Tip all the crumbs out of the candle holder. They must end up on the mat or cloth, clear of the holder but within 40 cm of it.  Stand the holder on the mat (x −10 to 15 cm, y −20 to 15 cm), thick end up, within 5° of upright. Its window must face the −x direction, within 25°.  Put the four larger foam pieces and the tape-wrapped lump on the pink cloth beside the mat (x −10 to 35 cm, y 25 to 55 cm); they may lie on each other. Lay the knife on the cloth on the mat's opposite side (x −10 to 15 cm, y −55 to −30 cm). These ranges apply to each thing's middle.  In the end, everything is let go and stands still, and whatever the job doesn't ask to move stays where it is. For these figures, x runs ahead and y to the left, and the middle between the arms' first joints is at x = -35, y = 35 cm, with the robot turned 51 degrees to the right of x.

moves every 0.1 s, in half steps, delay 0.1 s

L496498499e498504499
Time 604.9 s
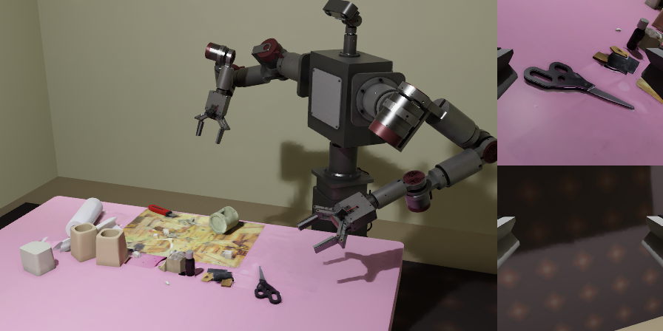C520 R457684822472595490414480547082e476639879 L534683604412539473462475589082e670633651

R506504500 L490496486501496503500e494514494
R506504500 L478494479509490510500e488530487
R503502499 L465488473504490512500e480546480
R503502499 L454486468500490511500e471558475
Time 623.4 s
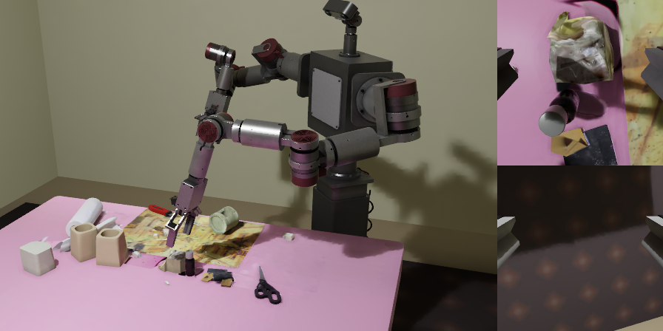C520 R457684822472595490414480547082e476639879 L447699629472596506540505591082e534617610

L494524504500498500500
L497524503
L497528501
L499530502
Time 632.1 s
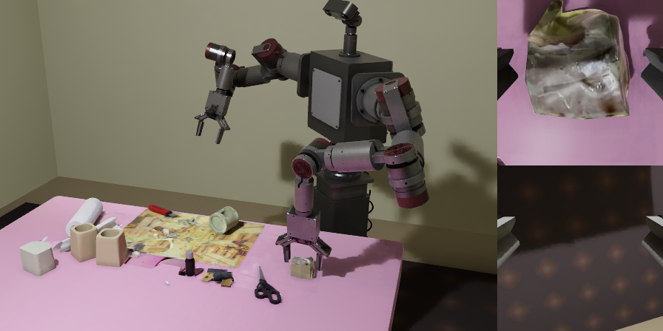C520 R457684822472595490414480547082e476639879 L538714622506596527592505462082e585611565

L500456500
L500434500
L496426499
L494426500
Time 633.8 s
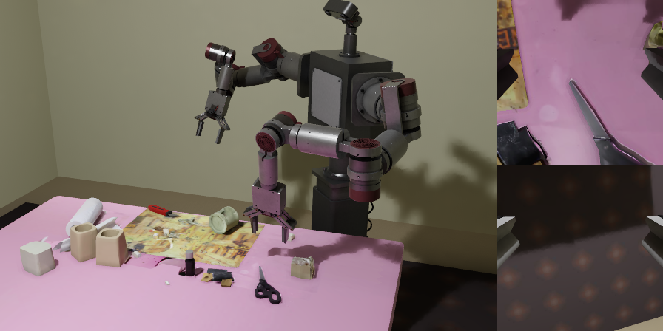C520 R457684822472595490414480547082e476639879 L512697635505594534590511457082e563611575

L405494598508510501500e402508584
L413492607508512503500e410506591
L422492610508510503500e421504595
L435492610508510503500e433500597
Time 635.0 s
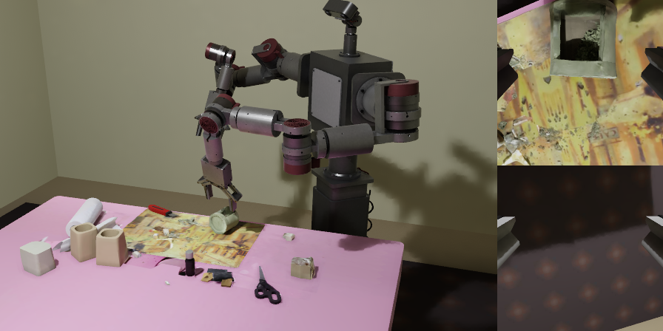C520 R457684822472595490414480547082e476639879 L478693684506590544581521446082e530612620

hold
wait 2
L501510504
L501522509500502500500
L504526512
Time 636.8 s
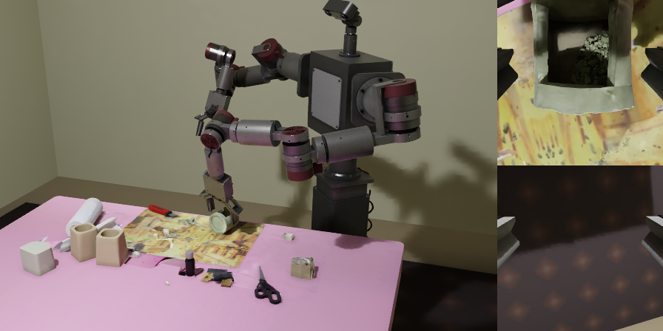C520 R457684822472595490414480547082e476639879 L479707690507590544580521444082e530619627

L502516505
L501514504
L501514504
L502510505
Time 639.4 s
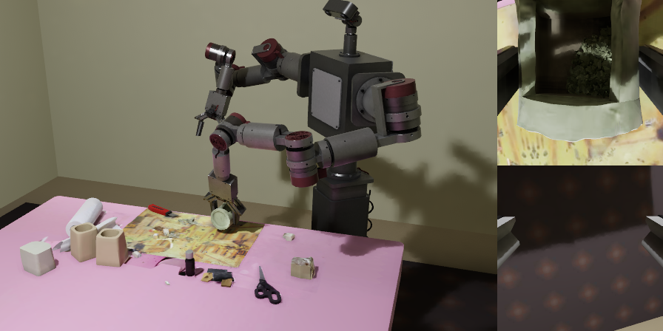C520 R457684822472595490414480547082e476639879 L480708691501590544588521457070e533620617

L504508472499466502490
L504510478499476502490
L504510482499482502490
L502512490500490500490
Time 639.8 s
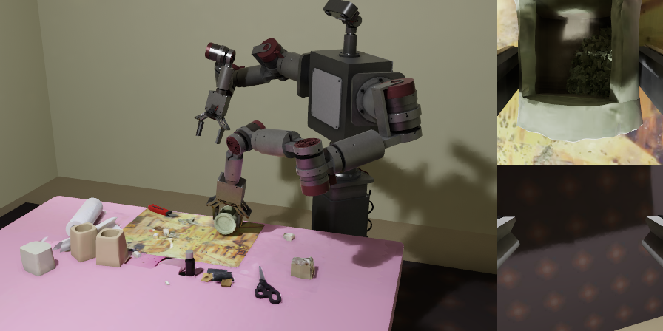C520 R457684822472595490414480547082e476639879 L482710686490590543595521478070e537621606

L499514496
L500512500
L502510501
L500506500
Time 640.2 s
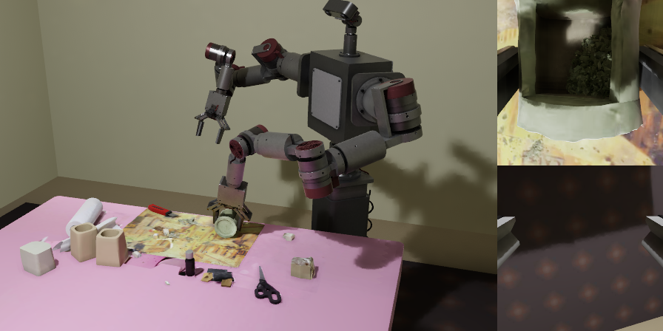C520 R457684822472595490414480547082e476639879 L482712685489590543596521481070e538622604

hold
L500502500500500500514
L502502501500500500514
L500500500500500500512
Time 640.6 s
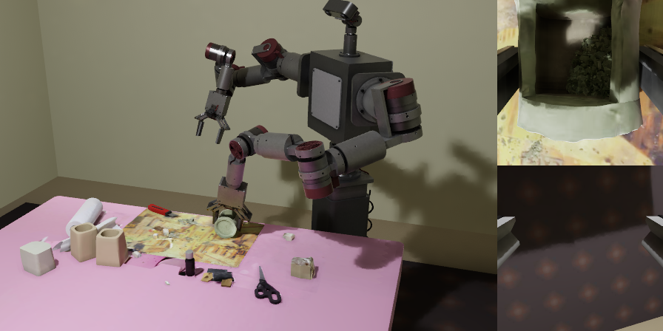C520 R457684822472595490414480547082e476639879 L481712685489590543596521481074e538622604

L500500500500500500504
hold
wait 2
L501500503513504498500
L501498504527506495500
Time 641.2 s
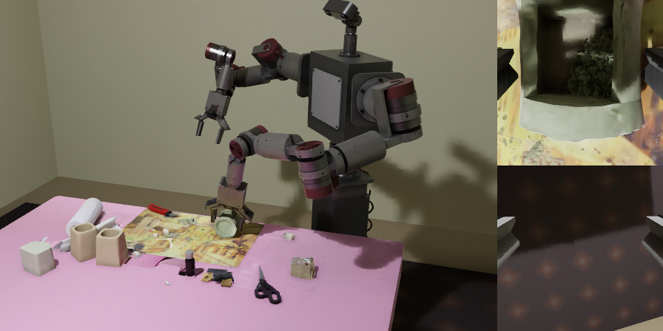C520 R457684822472595490414480547082e476639879 L481712686489589545595522480081e539623604

L504500501531502492500
L505500504531504492500
L505500504531504490500
L506500506531504490500
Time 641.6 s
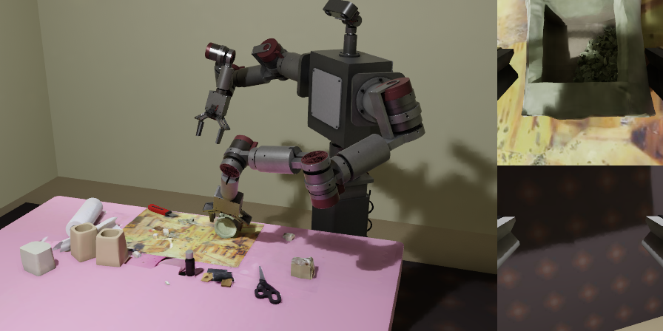C520 R457684822472595490414480547082e476639879 L481711685495577563595523480081e542630603

L505498508533504491500
L505498510533504491500
L505498510517502493460
L504498512504500495460
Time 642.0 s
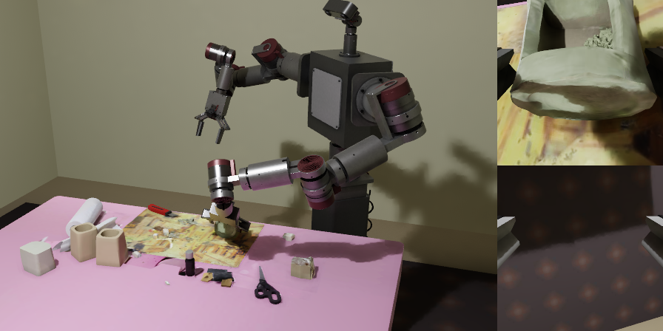C520 R457684822472595490414480547082e476639879 L482711686501562578595523481077e540635611

L501498503500500500460
L499498502500500500460
L500500500500500500460
L502500501500500500460
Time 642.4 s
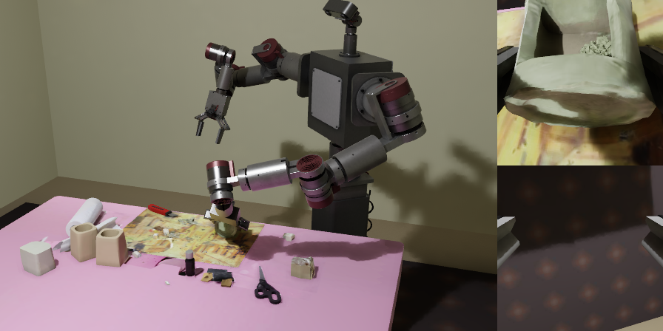C520 R457684822472595490414480547082e476639879 L482711687502561579596521481071e540636612

L501490496
L500482494
L502460484
L502438477
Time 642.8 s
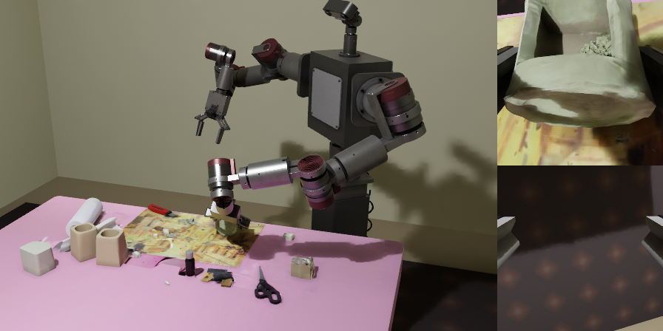C520 R457684822472595490414480547082e476639879 L483708687503561579596521480071e541635610

L498462482
L496490492
hold
hold
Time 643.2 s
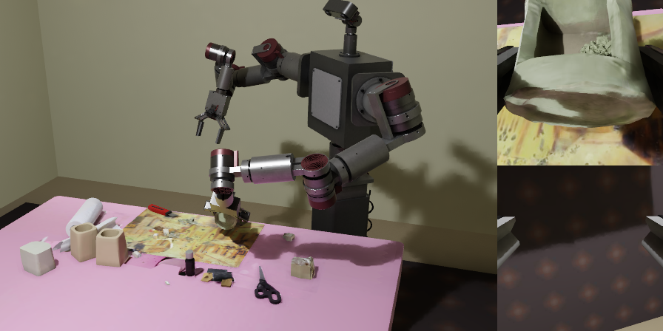C520 R457684822472595490414480547082e476639879 L482702683502561579596522481071e542632604

hold
L501500498494502504490
L501500496488504510490
L501500492479506518490
L498500487473506522490
L499498485472506524490
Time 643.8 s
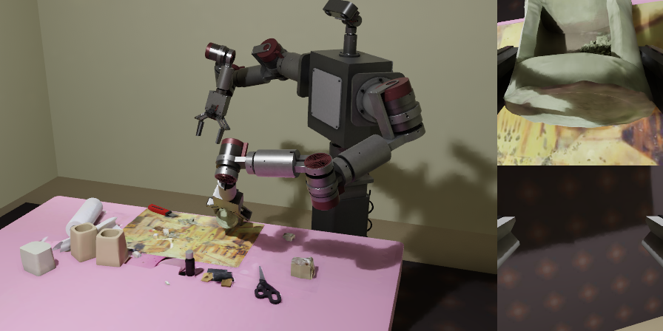C520 R457684822472595490414480547082e476639879 L484702683499570571593527475071e544629600

L498498487472508524490
L497498486470508523490
L498496489470508523490
L496496488472510526490
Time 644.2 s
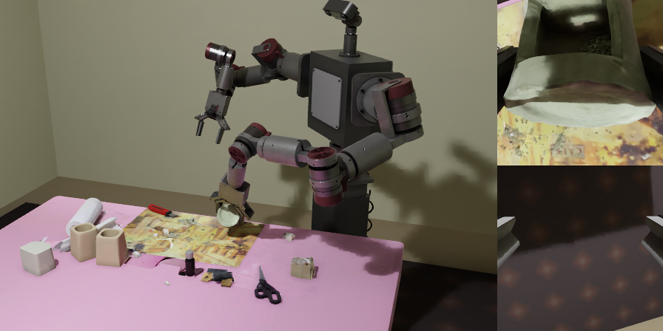C520 R457684822472595490414480547082e476639879 L484702681490583555586535464071e545623595

L496496488472508526490
L498496489472508524490
L497494490472510524490
L496494492470510523490
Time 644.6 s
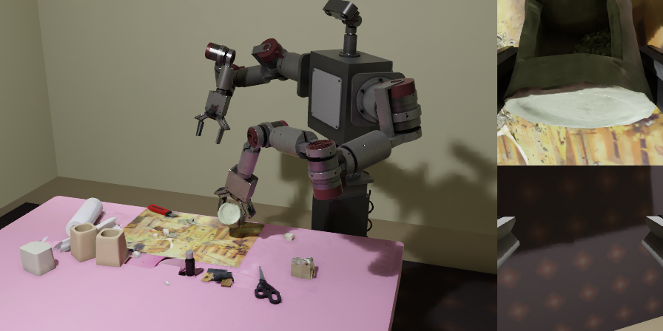C520 R457684822472595490414480547082e476639879 L484702678477590537578540452071e543618594

L497496490470510523490
L498496495472510524490
L498496495472508524490
L498494495470508523490
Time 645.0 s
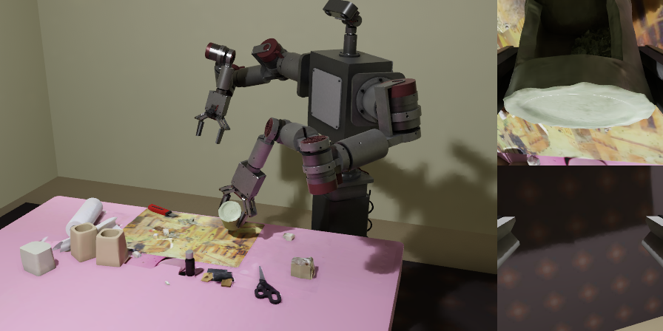C520 R457684822472595490414480547082e476639879 L483702676463591519568541439071e540616599

L499494496470510523490
L499494497470510523490
L499496497471510521490
L500496500473510522490
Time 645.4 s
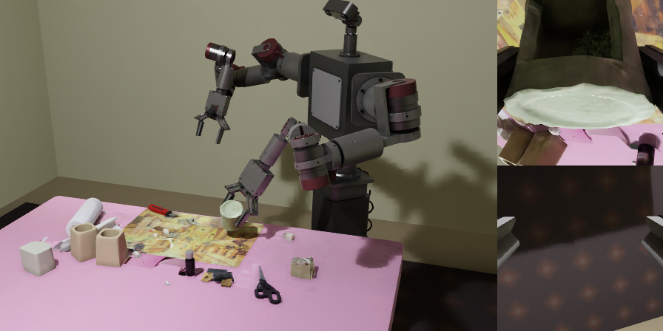C520 R457684822472595490414480547082e476639879 L483701674449586502557536427071e535617609

L498494499473508522490
L501496498471508521490
L500496500471508521490e493534561
L502496501471510521490e497538561
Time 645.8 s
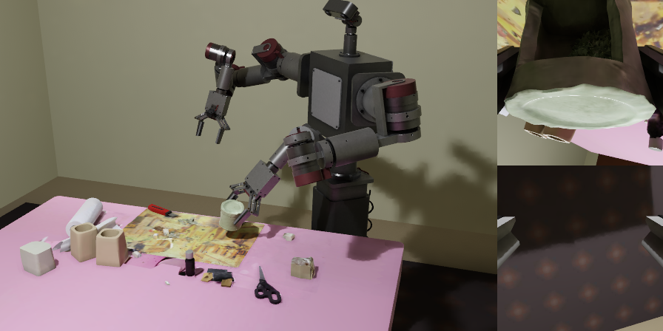C520 R457684822472595490414480547082e476639879 L482699672435575488548528417071e532621621

L504498501473508522490
L502496501473508522490
L502496501471508521490
L502496501471508521490
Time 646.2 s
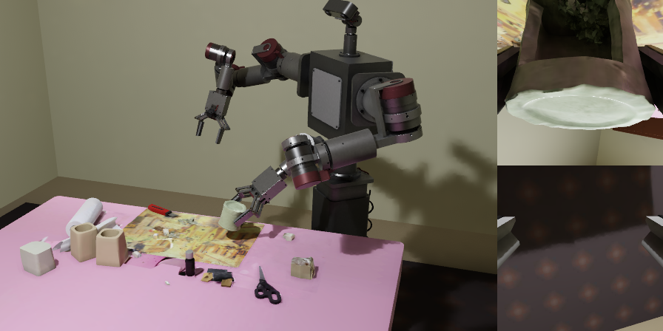C520 R457684822472595490414480547082e476639879 L482698671423559477539517409070e532628633

L501496503473508522490
L501496503473508522490
L501496503471508521490
L503496503471508521490
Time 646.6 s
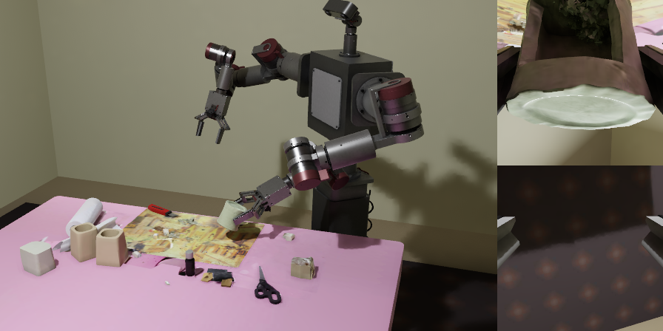C520 R457684822472595490414480547082e476639879 L482697671413539471533503405070e534634645

L503496503471508521490e528544534
L502496505473508522490e530546528
L503500503473508522490
L503498503477506517490
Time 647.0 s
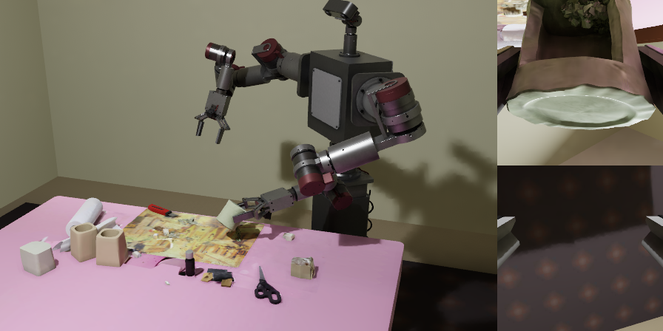C520 R457684822472595490414480547082e476639879 L482696670406518470528487405070e540642653

L503498503483504513490
L501500503492502505490
Le505510491
Le504508489
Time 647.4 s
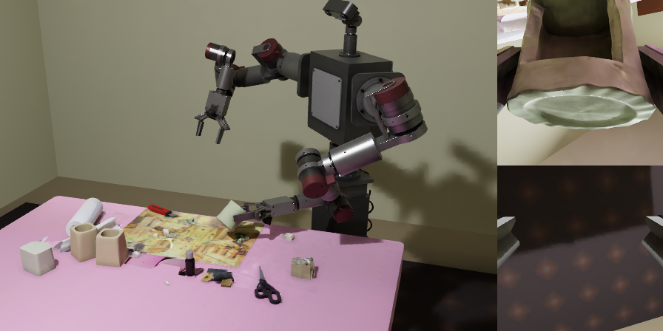C520 R457684822472595490414480547082e476639879 L482696671405508471527479406070e543646656

hold
hold
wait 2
L498500493505494498490
L498500489511488493490
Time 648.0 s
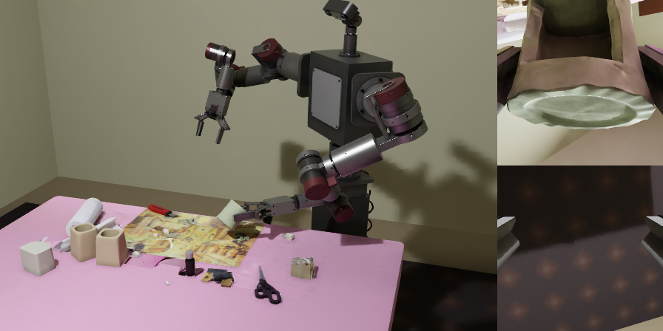C520 R457684822472595490414480547082e476639879 L482696671405508471527480406070e544647655

L493502483515482488490
L491502478518478485490
L491502478520476486490e492490482
L491502478520474486490e493494483
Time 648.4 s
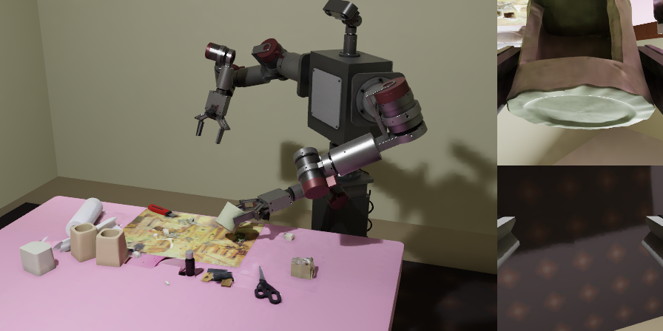C520 R457684822472595490414480547082e476639879 L481697667411521459539488409070e541644653

L494506476523474485490
L496508477523476485490
L493506478520476486490
L491506478520474486490
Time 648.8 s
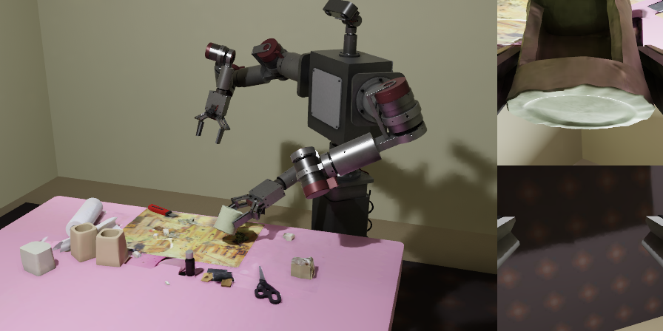C520 R457684822472595490414480547082e476639879 L480698662424538448555496416070e539641650

L493506478520474486490
L492508480520476486490
L492512480520476486490
L493512478520474486490
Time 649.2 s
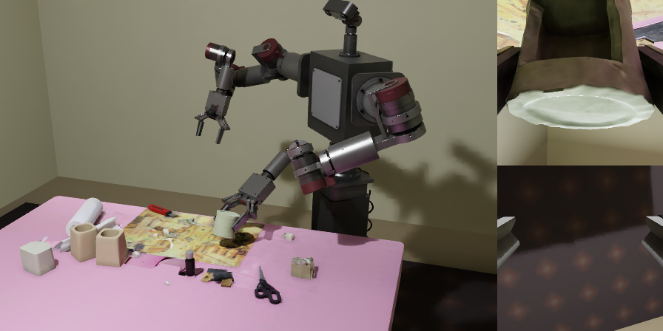C520 R457684822472595490414480547082e476639879 L478700658439554442570500428070e537637648

L492514480520474486490
L492514480522476487490
L495508490513486492490
L496510488512486491490
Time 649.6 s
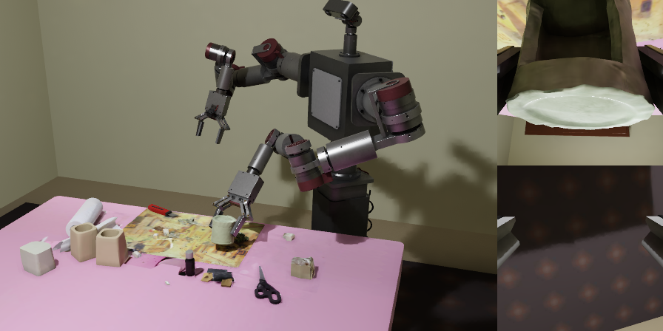C520 R457684822472595490414480547082e476639879 L477703653456568441581502442070e535634646

L495518483515480488490
L495510490511486493490
L496508492508490495490
L497514490512488491490
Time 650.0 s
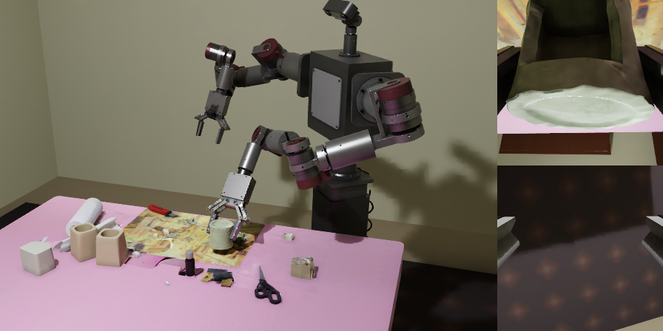C520 R457684822472595490414480547082e476639879 L476706650467575443587501451070e534632645

L498514495508492496490
L498514499e497492503
L499512502e497492503
L498506499
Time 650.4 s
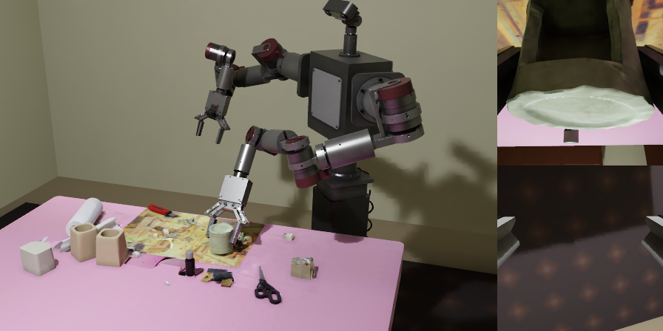C520 R457684822472595490414480547082e476639879 L476709650472579445589500455070e534631645

L498504499
L500506500
L500504500500500500514
L500500500500500500514
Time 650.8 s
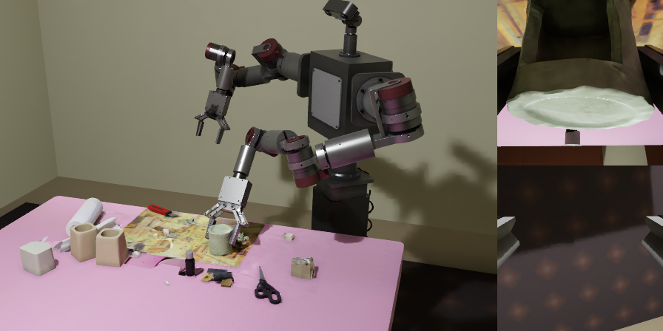C520 R457684822472595490414480547082e476639879 L476710650472578445589501455070e534631645

L499500502500500500512
hold
hold
hold
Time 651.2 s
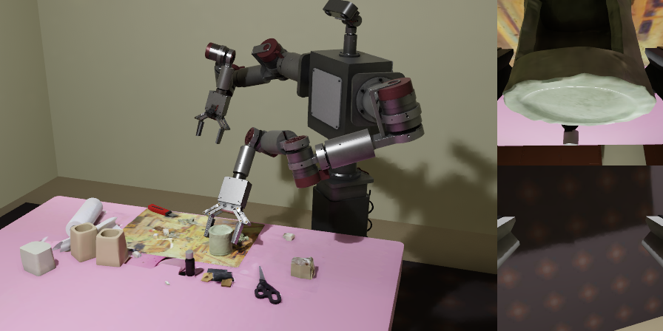C520 R457684822472595490414480547082e476639879 L476710649472578444590501455082e534631645

hold
L500490500
L500480500
L498446499
L498418499
L496408499
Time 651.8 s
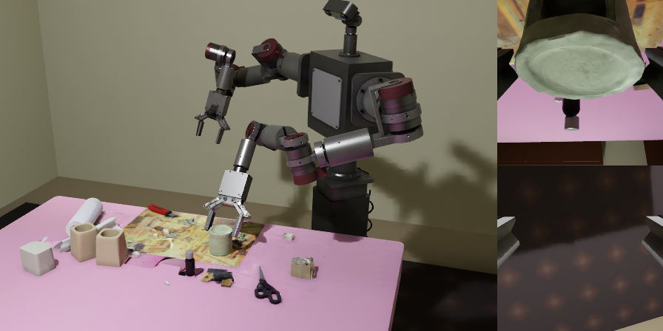C520 R457684822472595490414480547082e476639879 L476702650472578444589500455082e532627644

L496406499e482438491
L496420501500500500467e485440495
L496432499499500502467
L498462499499500502476
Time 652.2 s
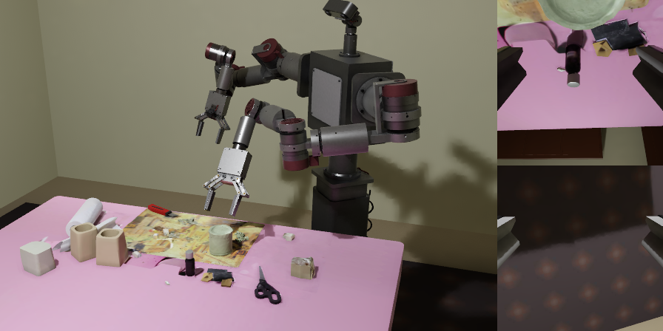C520 R457684822472595490414480547082e476639879 L476685650472578444589500455064e529617642

L498490499500500500494
hold
hold
hold
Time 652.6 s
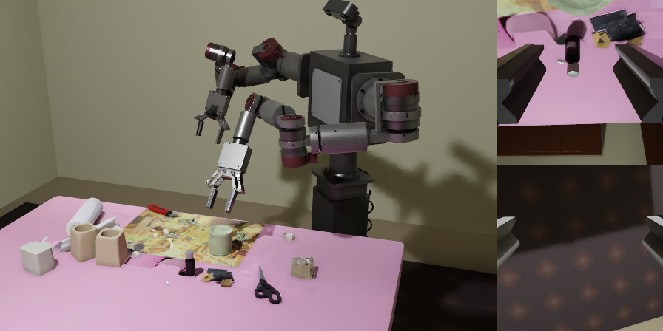C520 R457684822472595490414480547082e476639879 L476682649472578444589500455049e529615642

L499500502502498501500e500500500
L494502506505496504500e500502500
L489506513509492510500e501504503
L484510520512486513500e501506503
L480514525515482516500e502510507
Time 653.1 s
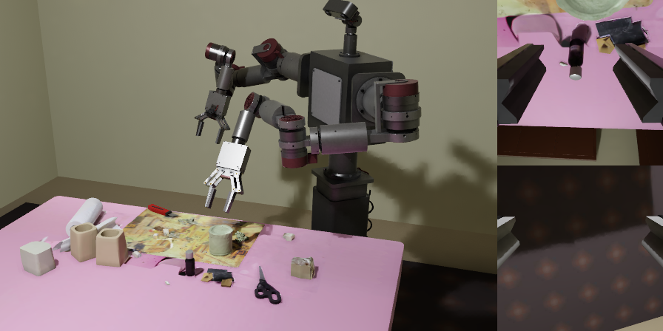C520 R457684822472595490414480547082e476639879 L474683651471579446592507460049e529615642

L476514530520480520500e502512505
L471516532522476523500e503514503
L468518535525472524500e504516508
L466518541529470525500e504518506
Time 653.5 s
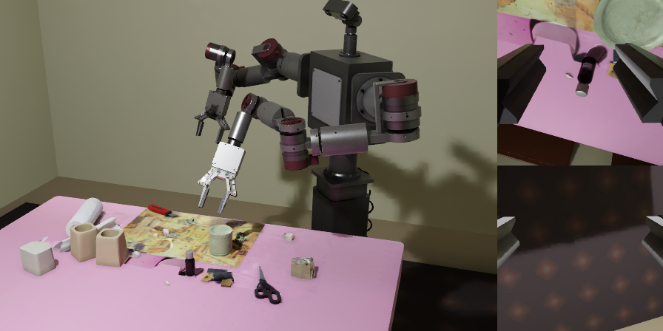C520 R457684822472595490414480547082e476639879 L468685657466582453594527480049e529618643

L464518540531466526500e505518508
L462518540534464525500e505520508
L460518541534464525500e505520508
L460518539535462526500e507522511
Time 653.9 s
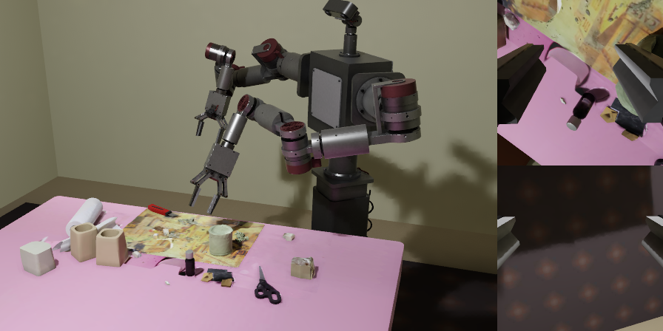C520 R457684822472595490414480547082e476639879 L460689666460585464587547515049e530621645

L460516539535460526500e507522509
L462516535536458524500e509520512
L462516533537458522500e509522512
L462516529537458520500e509522510
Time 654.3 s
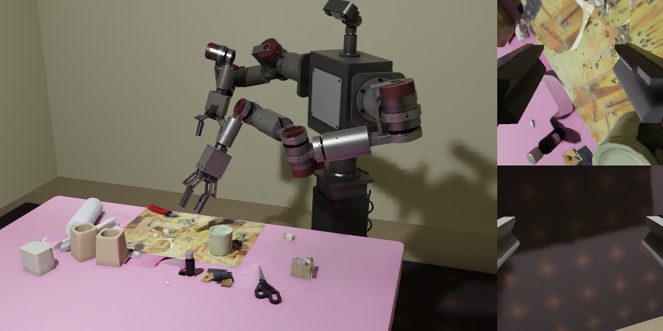C520 R457684822472595490414480547082e476639879 L451692673453585474565552555049e532626647

L465516528537460520500e510522508
L468516525536460519500e510522508
L469518521534462517500e509520510
L472518520533464514500e509518510
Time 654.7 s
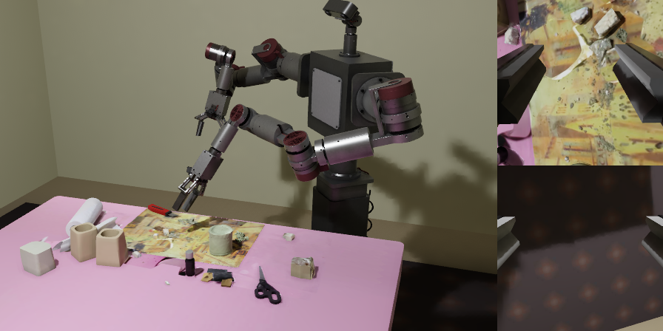C520 R457684822472595490414480547082e476639879 L442695679446583484530537588049e534631649

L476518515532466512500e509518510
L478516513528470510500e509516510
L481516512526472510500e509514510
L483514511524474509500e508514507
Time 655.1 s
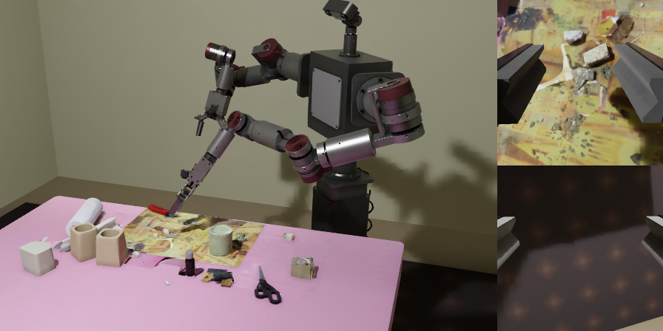C520 R457684822472595490414480547082e476639879 L437698681443581488507519598049e536634650

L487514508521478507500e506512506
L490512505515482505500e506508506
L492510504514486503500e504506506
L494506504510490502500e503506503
